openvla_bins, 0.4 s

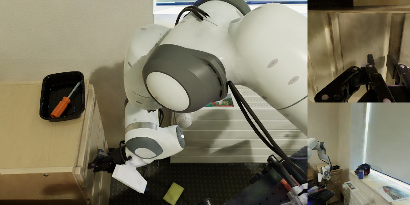R -206 224 937, -83 36 42, -56 -56 -62, 26. Camera 741, 0 -66 -75

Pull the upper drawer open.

121 132 132 128 128 128 76
